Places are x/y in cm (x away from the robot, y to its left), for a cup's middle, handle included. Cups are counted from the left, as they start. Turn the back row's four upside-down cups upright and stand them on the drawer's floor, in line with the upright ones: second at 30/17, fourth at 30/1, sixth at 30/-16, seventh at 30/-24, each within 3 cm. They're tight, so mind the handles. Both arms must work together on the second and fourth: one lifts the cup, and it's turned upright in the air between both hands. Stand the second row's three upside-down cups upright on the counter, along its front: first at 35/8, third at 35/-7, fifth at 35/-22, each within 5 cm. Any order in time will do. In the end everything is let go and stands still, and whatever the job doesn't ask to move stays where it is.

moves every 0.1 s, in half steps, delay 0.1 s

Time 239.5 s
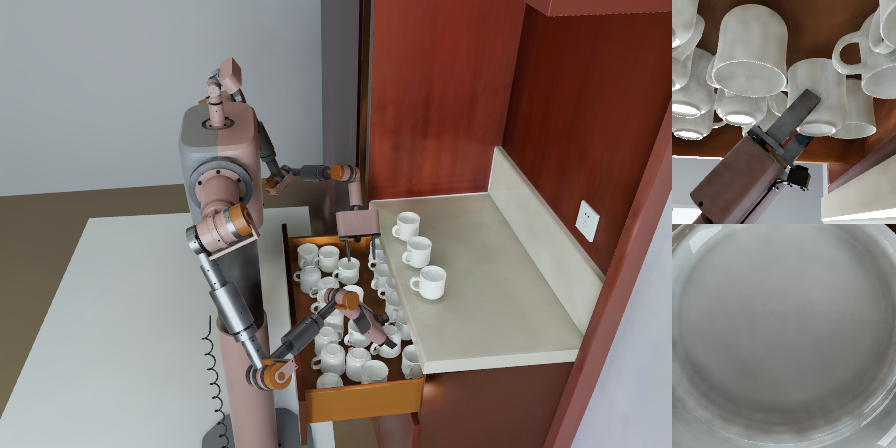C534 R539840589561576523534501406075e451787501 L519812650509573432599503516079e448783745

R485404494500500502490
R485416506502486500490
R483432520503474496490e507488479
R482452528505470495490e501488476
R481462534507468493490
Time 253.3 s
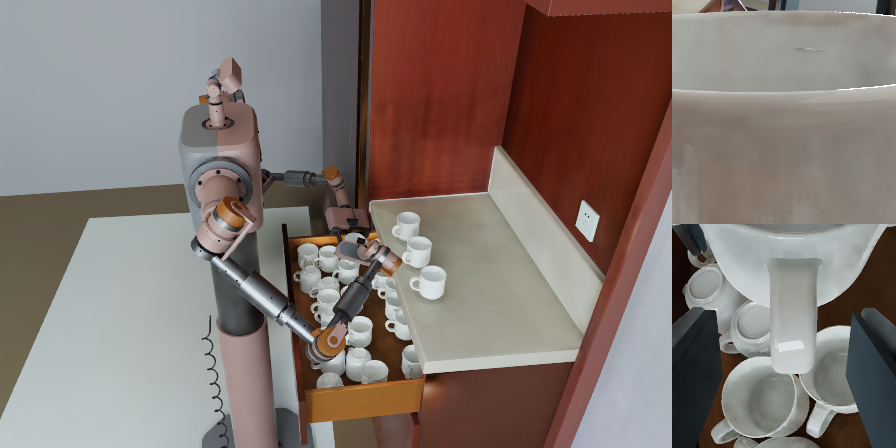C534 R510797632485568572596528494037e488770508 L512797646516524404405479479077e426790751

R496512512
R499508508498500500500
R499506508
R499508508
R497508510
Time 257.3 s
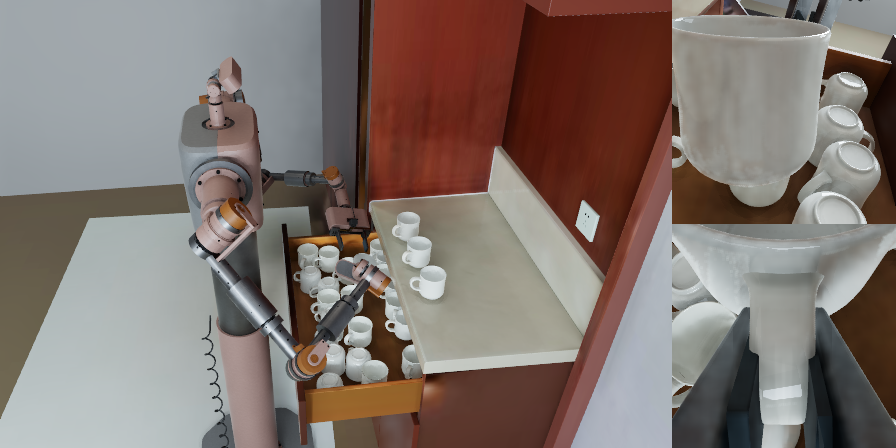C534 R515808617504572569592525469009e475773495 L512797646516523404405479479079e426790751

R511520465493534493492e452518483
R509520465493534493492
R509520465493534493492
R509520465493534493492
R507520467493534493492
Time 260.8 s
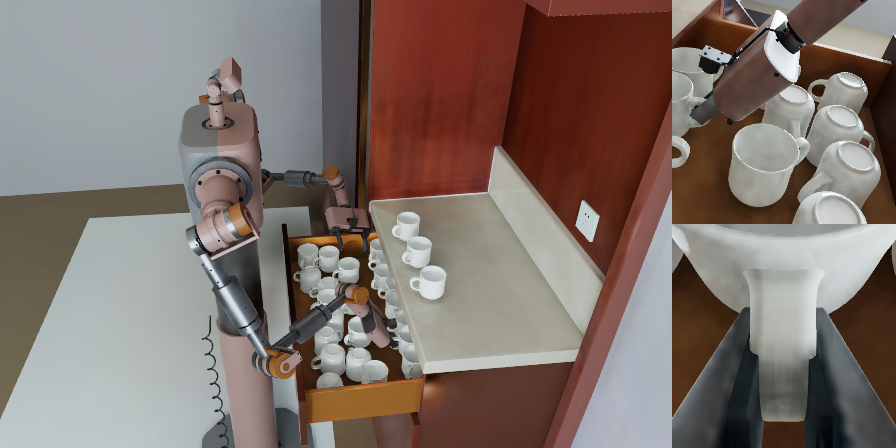C534 R545851590556582509514501401009e452792518 L512797646516523404405479479079e426790751

hold
hold
hold
R500500500498500500517
R500500500500500500517
R500500500500500500506
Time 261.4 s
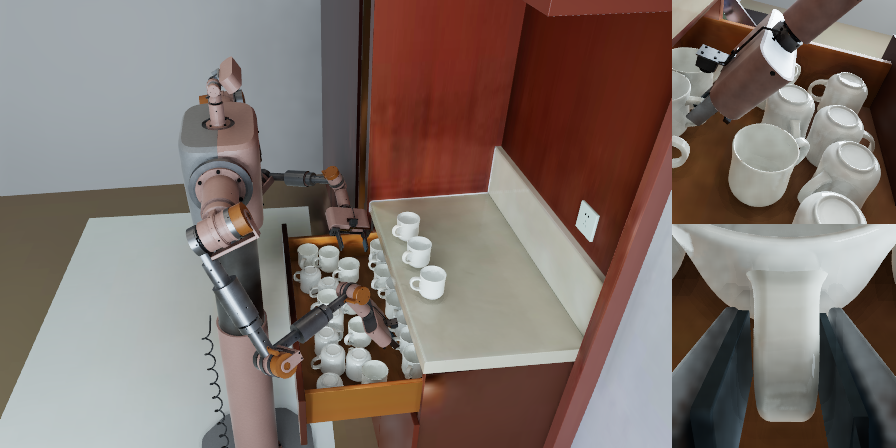C534 R545851590556582509514501401022e453792518 L512797646516523404405479479079e426790751

hold
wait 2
R492490499
R484478498
R480472497
R480470495
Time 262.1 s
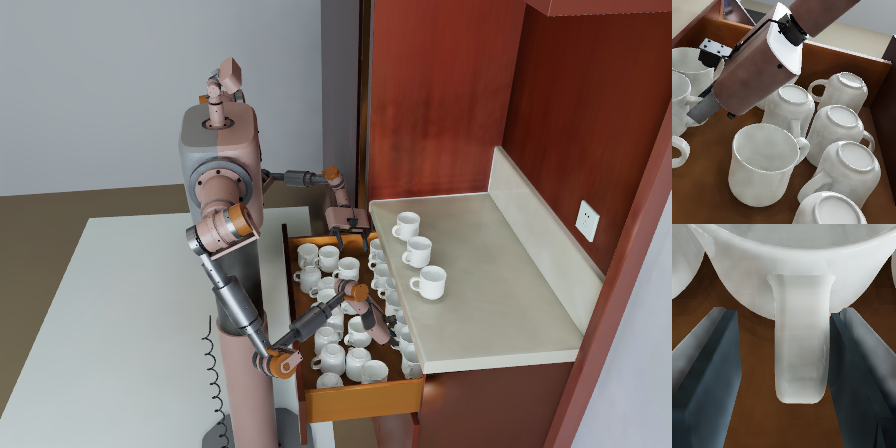C534 R544847591557582509514501401025e452792518 L512797646516523404405479479079e426790751

R474460496500500500540
R468452495500500500540
R462436495500500500533
R457426492500500500513
R462434495
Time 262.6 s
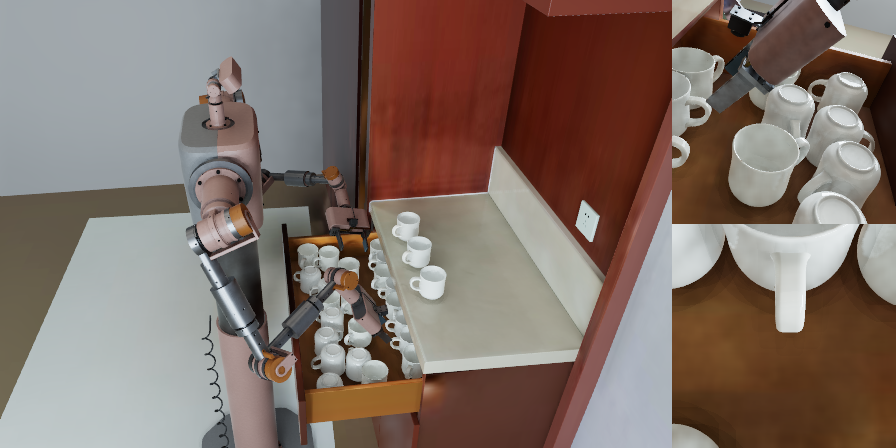C534 R536834589557582508514501401077e450792515 L512797646516523404405479479079e426790751

R470444496e485504504
R484468498e487504506
R496492499
hold
hold
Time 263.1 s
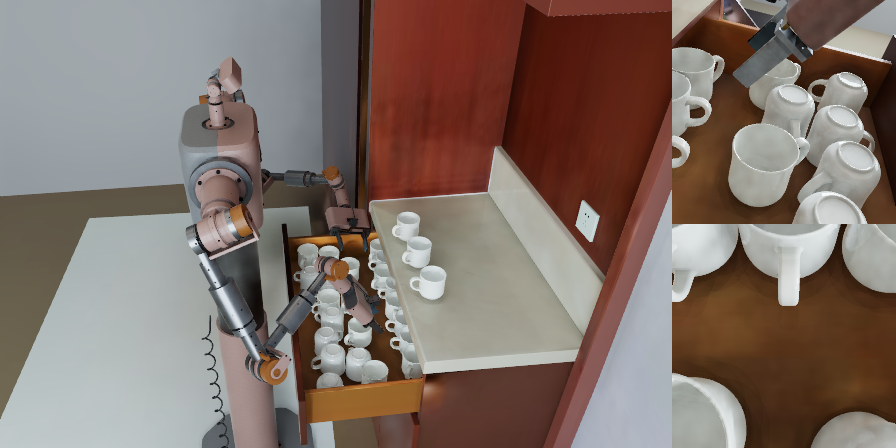C534 R530825588556582509514501401078e448792515 L512797646516523404405479479079e426790751

hold
hold
hold
hold
hold
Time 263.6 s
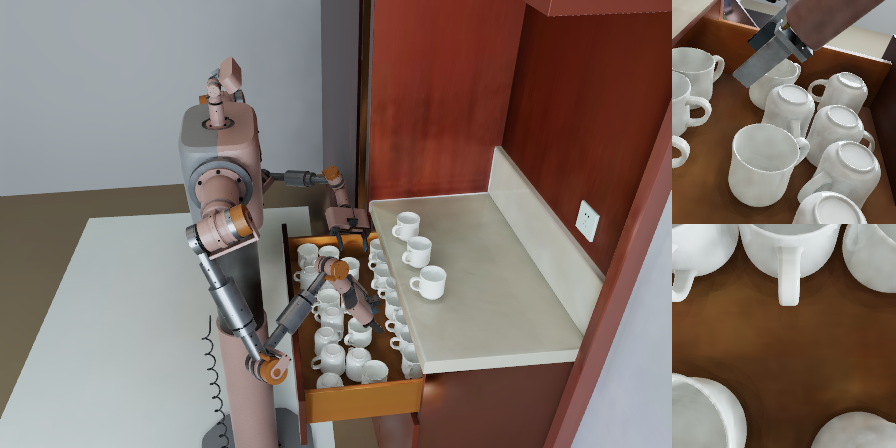C534 R530825588556582509514501401078e448792515 L512797646516523404405479479079e426790751

hold
hold
hold
hold
hold
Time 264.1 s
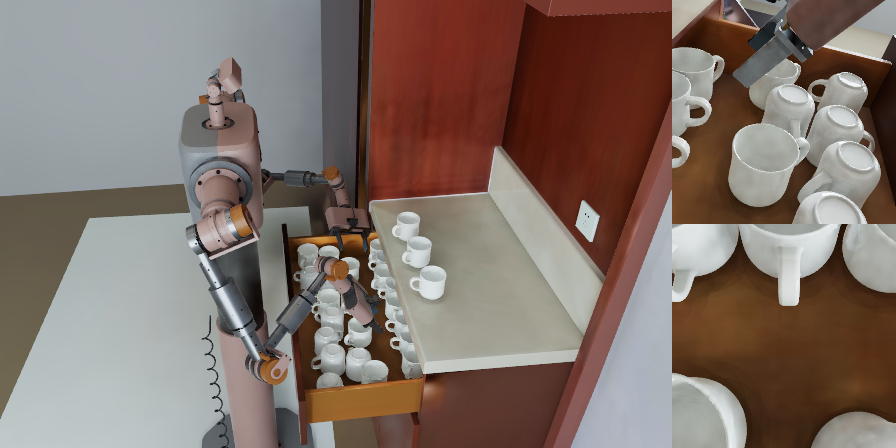C534 R530825588556582509514501401078e448792515 L512797646516523404405479479079e426790751

done
